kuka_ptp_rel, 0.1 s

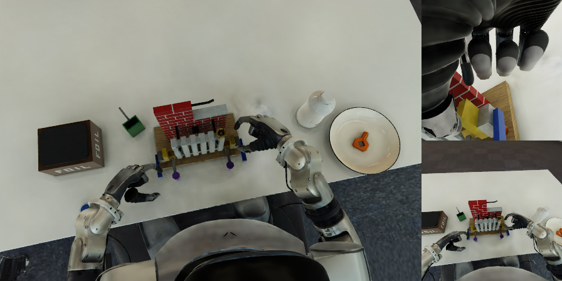R joints 3 -29 17 -28 -33 26 39, 267 -60 87, -6 71 -70, -100 -7 2, 42, tips -9 -64 139, -9 -120 138, 3 -76 82, 19 -75 79, 34 -83 75. L joints 33 37 3 -18 15 -16 -27, 179 147 60, -10 -70 -71, 99 -14 -1, 47, tips -13 67 135, -14 128 132, 1 81 78, 15 83 79, 31 83 74. Camera 83 26 718, 28 -2 -96, -8 -100 0

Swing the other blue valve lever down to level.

R: GRIP(39.9)
L: PTP_REL {A1 -1.35, A2 -1.24, A3 0.17, A4 -3.37, A5 0.66, A6 7.15, A7 0.16}
L: GRIP(39.0)
L: SET_thumb({thumb_x 0.4, thumb_y 1.5, thumb_z -0.3})
L: SET_index({index_x 0.4, index_y -1.9, index_z 0.1})
